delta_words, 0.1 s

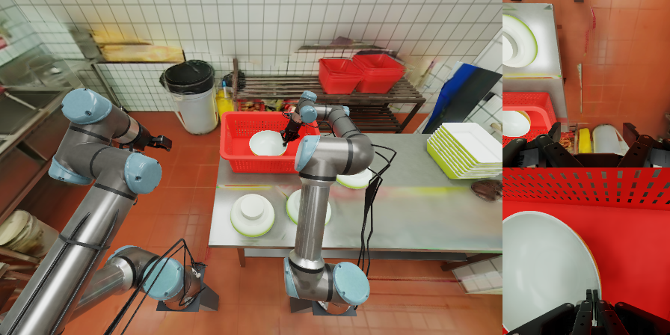R 199 830 851, -29 95 -14, 94 31 13, 4. L -344 501 494, 0 88 47, -100 -1 2, 88. Camera 932, 0 78 63, 100 1 0

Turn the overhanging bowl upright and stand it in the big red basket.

R down 3 tipaway 0 close 4
